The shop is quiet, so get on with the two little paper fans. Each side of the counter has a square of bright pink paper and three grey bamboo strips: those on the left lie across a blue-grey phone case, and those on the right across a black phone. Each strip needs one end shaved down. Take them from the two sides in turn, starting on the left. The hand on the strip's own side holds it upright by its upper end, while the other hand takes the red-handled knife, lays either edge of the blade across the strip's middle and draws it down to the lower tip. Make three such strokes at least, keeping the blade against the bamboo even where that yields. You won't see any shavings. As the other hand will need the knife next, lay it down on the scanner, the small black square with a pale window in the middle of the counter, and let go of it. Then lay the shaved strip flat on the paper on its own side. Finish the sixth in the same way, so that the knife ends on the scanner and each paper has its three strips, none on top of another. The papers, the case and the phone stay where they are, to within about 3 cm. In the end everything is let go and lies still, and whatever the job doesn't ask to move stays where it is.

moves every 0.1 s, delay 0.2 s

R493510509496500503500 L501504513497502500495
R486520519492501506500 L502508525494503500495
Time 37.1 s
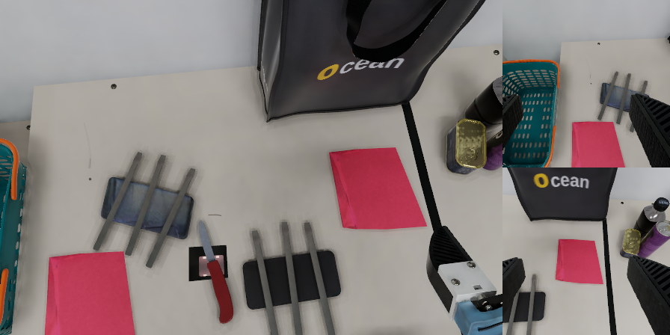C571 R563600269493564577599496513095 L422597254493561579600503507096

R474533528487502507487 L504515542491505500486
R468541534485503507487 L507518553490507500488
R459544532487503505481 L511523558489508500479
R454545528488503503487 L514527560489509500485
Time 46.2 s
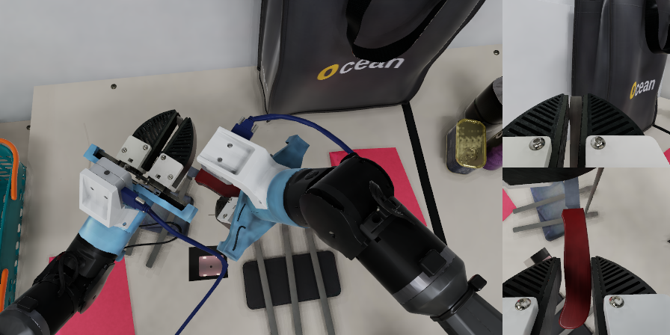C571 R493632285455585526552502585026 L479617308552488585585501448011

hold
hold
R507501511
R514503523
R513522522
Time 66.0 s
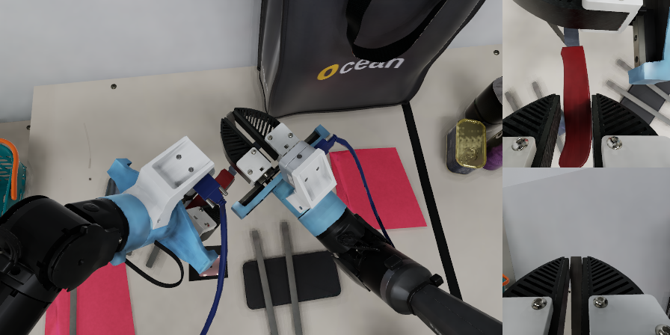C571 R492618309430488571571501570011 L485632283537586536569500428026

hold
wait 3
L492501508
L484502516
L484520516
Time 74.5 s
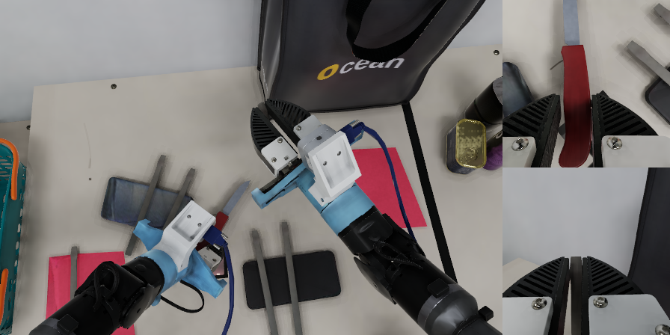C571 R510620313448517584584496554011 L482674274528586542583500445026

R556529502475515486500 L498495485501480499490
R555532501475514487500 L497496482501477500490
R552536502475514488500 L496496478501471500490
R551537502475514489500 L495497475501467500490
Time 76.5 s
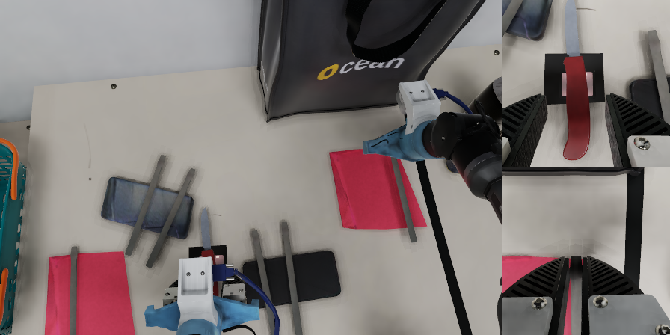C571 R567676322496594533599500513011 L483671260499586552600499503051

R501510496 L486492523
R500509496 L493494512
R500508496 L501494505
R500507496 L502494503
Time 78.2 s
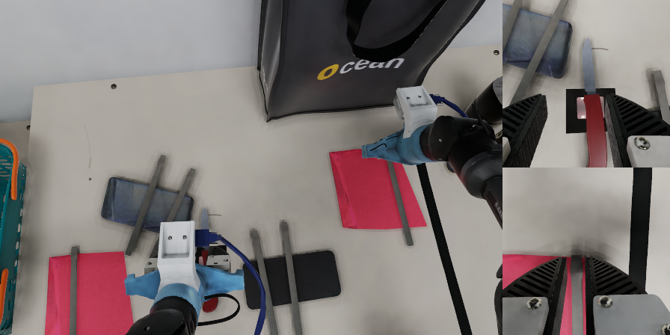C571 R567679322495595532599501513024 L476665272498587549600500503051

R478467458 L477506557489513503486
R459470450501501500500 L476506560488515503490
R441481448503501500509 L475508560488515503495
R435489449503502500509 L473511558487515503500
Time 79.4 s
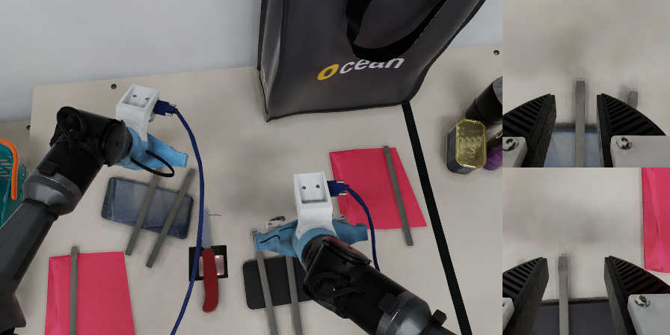C571 R515668280494590543600502509051 L457669313506596527597501476035

R438499461507505500500 L501505498
R440499461507505500500 L501503499
R449500465506504499500
R457500470505503499500
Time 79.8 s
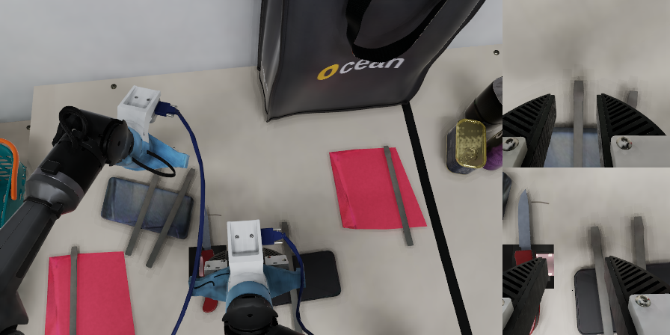C571 R492669265494588548600503507051 L457670313506597525597501476035

R477498484504502498500
R492496495503502498500
R502495502503502498500
R504496503503502498500
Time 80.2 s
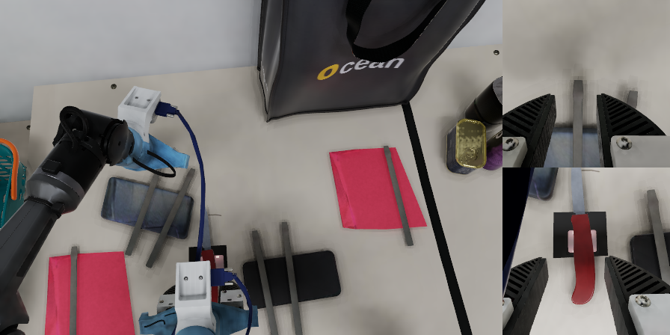C571 R481670256494587550600503507051 L457670313506597525597500476035

R504496503503501498500
R503496503503501498500
R502496503
R501497502
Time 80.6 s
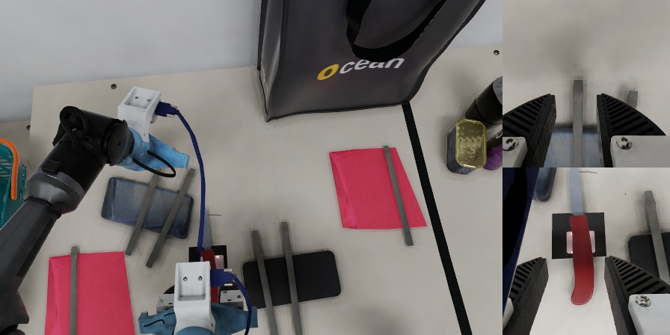C571 R482670257496586551600501505051 L457670313506597525597500476035

hold
hold
hold
hold
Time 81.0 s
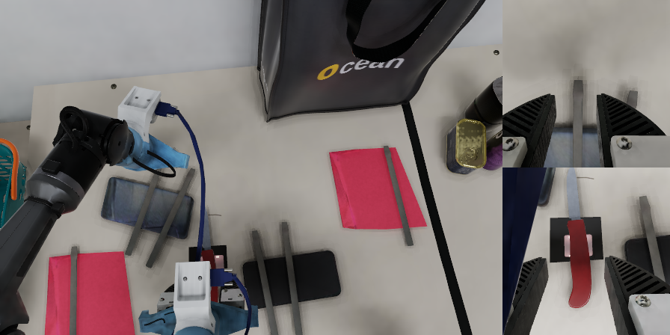C571 R482669258497585552600501505051 L457670313506597525597500476035

R501513502500499500500 L501510504500501500500
R502526505500498501500 L502521508500502500500
R502532504499498501494 L502525507500502500494
R500531502499498501494 L501523506501502500494
R499521501 L499515504
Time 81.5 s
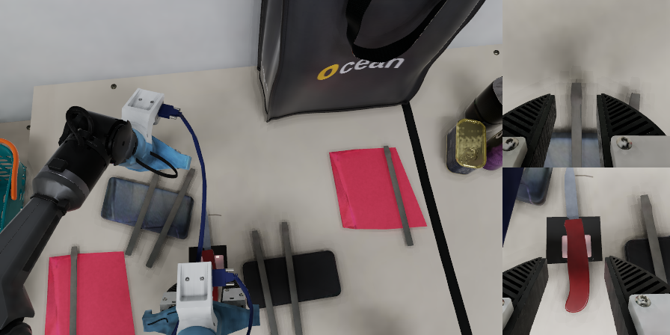C571 R482676258496585552600500507048 L458676314506597524597500474032

R499515501 L499512502
R499510501499499501492 L498508501501500500495
R500508501499499501493 L498506500501499500495
R501506500499500500489 L498504500500499500492
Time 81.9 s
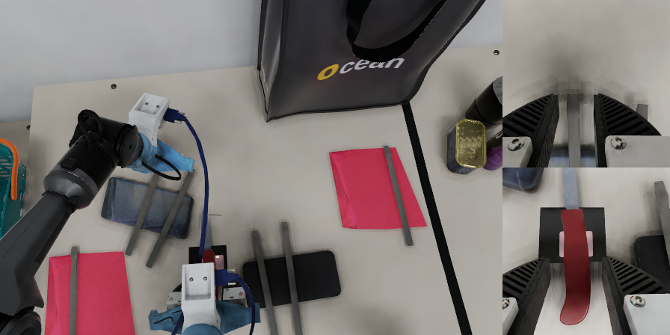C571 R482679258495585553600501508043 L458679314506597525596501473028

R501505500499500500492 L498503500500499500494
R501504500499500500495 L498502500
R501503500 L498502500
R501503500 L498502500
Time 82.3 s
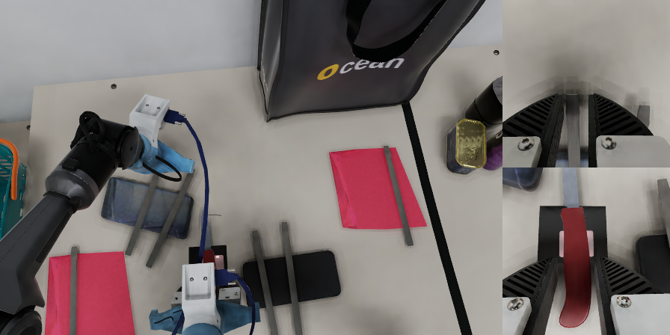C571 R482680258495585553600501508032 L458680314506597525596501473021

R501503500 L498502500
R501503500499500500468 L498501500500500500487
R501503500499500500468 L499500500500500500487
R502503500499500500475 L499500500500500500494
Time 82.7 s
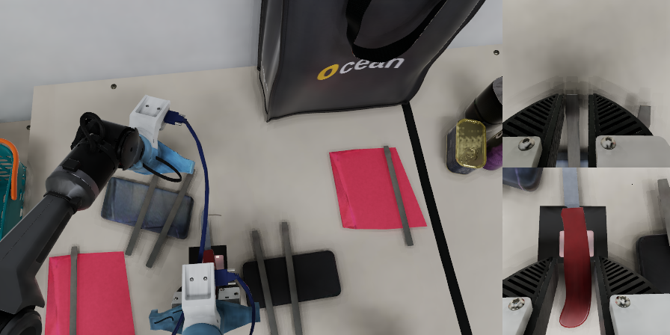C571 R482680259494585552600502508026 L458680314506597525596501473014

R502503500499500500475
R502502500499500500475
R502502499
R502502499 L500500500500500500505
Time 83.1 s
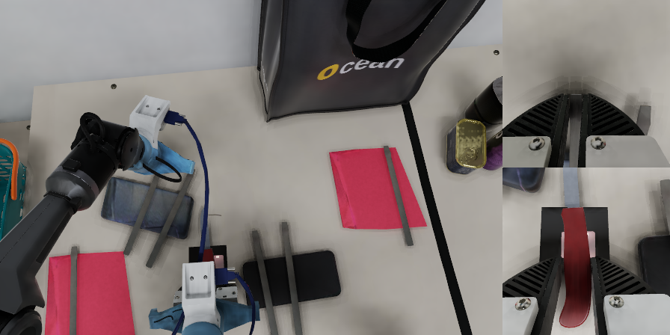C571 R482680259494585552600502508026 L458680314506597525596501473011

R502502499
R501502499
R501502499
R502502499
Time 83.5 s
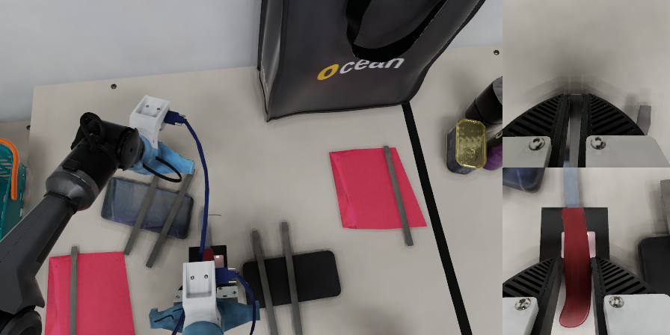C571 R482680259494585552600502509026 L458680314506597525596501473011

R501502499
R501502499
R501502499
R501502499
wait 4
R502482500500499499490 L502483501504500499500
R504463502500498499490 L503466503507500499500
R518452514501486500490 L507444505517501497500
R527444527503475502490 L510427508525501495500
R531445534504468503490 L515420508532502493500
R528450533504466503490 L518417509535503492500
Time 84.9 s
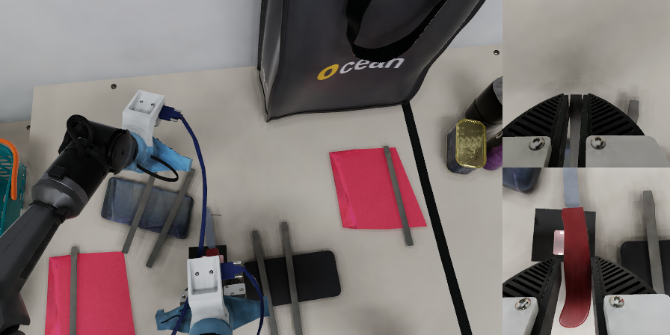C571 R491670263489587548597499524026 L460664315510590541596502473011

R519450526504468503490 L520422506537505490500
R512449521504470504490 L521426503538506488500
R507447516504472504490 L522433499538508487500
R505446514505473504490 L523438496538509486500
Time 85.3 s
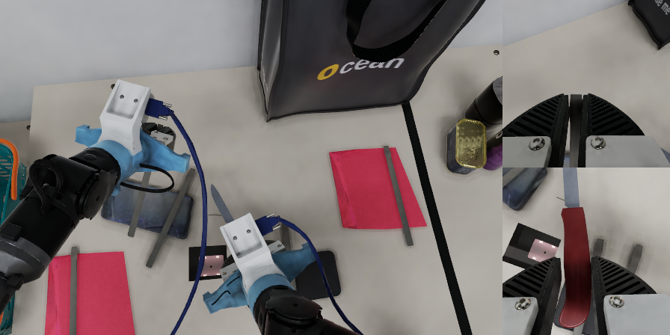C571 R501659271474588539584500554026 L465641317522566572595503469011

R503440514505472505490 L524445491538510484500
R505437514505471504490 L525449486538511483500
R494436521505474503490 L524456481536512482500
R483437526505478503490 L523461477535513482500
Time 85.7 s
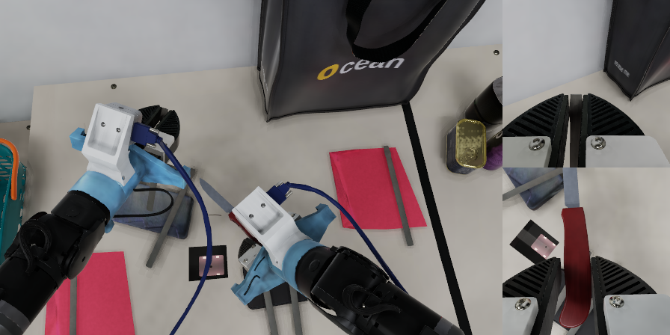C571 R503648275463587531567503574026 L471629316535533588592502462011

R472453527504487503490 L519469477529512484500
R467472524503493502490 L516477480524511486500
R476484514502497501490 L510487488514507491500
R487486506 L505492494507504495500
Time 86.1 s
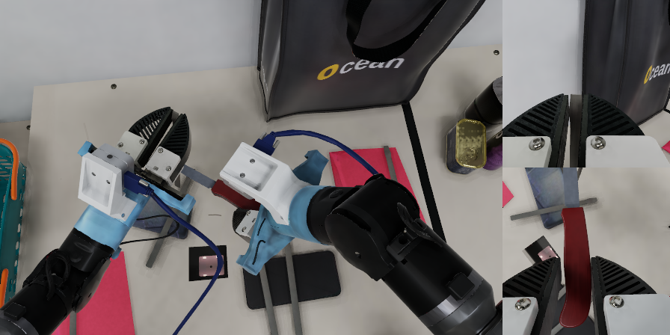C571 R496635284456586525553503585026 L478619309549495587587502451011

R494484500 L502496498502502498500
R496483500503499502490 L502498499
R496483500503499502490 L502499499
R496482501504499502490
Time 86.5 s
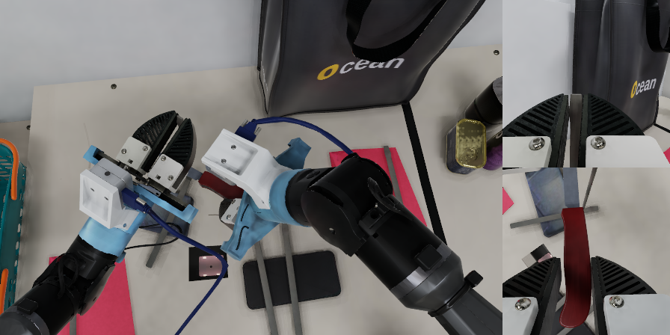C571 R494636285456587524553503585026 L479618308551489585586501449011

R497486500503500501490
R499490500
R501493500
R502495500
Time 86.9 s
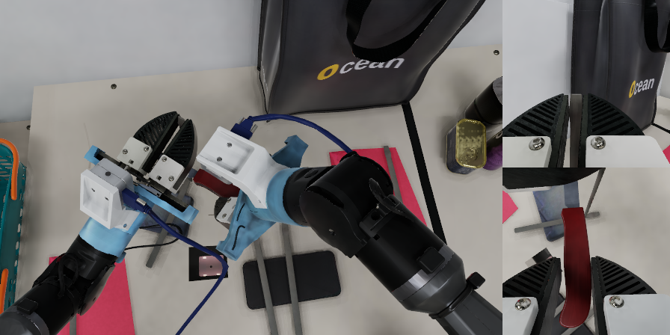C571 R492633285455586525552503585026 L479618308552489585585501448011

R501497500
hold
hold
hold
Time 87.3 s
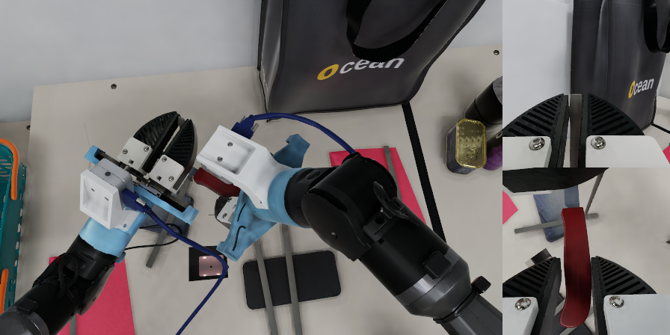C571 R493632285455585526552502585026 L479618308552489585585501448011

R507502512
R515504524
R514523523
R508542515
R503556509
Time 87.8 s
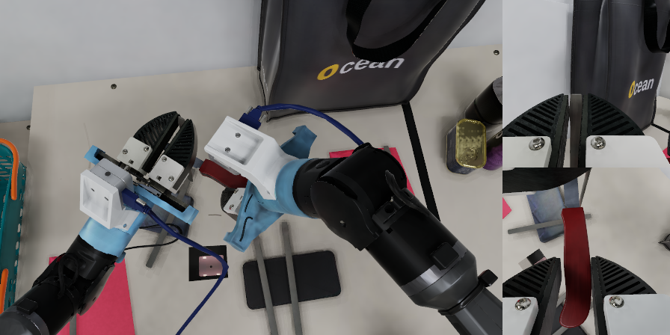C571 R496634290455585527552501585026 L479618308552489585585501448011

R503562511
R504561513
R505560514
R506559515
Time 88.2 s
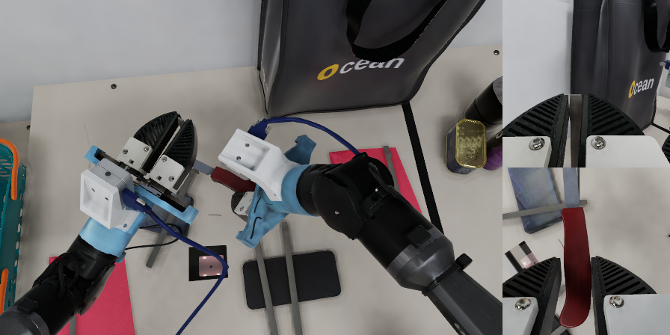C571 R498650291455586525551502586026 L479618308552489585585501448011

R507560516
R499541503
R492522490
R491477488
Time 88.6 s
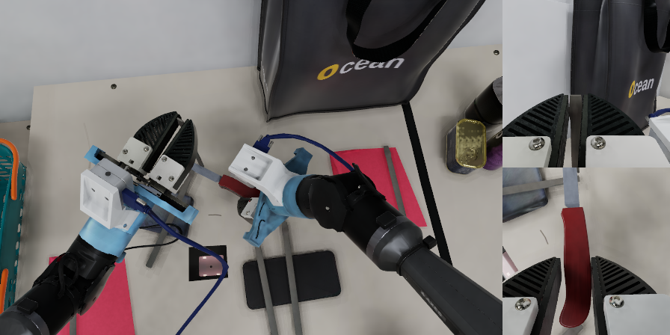C571 R499668294455586525551502586026 L479618308552489585585501448011

R493441490
R498416496
R501410498
R506431502
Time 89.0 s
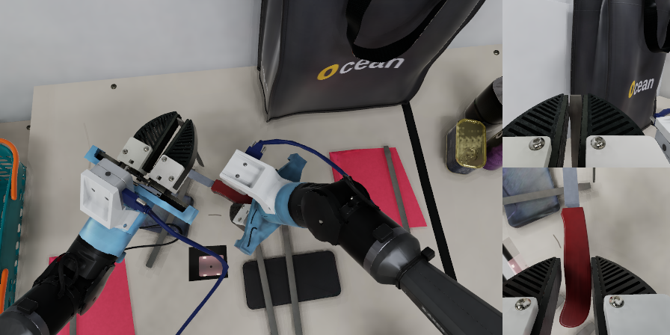C571 R495653291454585526551502586026 L479618308552489585585501448011

R511453506
R512497509
R513531512
R512553514
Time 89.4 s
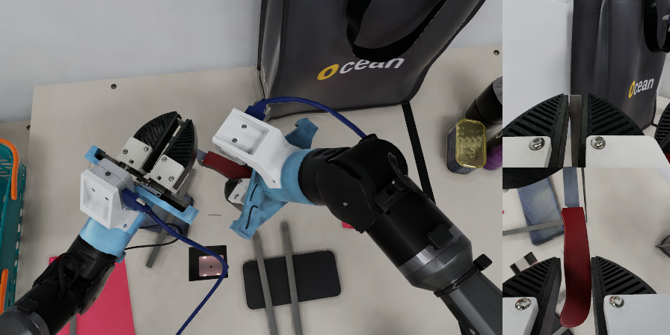C571 R497633293453584527552501586026 L479618308552489585585501448011

R510560518
R510559521
R510557523
R511557524
